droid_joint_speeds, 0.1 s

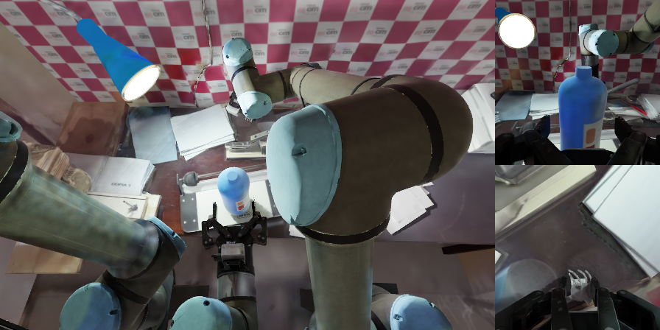R joints 109 -52 88 -133 -97 47, 628 25 27, 14 -8 -99, 45 89 0, 36. L joints -32 -101 143 -66 -40 19, 242 51 171, 96 9 -26, 10 -100 0, 88. Camera 71 -4 748, 43 4 -90, 4 -100 -3

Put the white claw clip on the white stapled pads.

[0.02, -0.09, 0.03, 0.06, 0.00, 0.02, 1.00, 0.00, 0.00, 0.00, 0.00, 0.00, 0.00, 0.00]
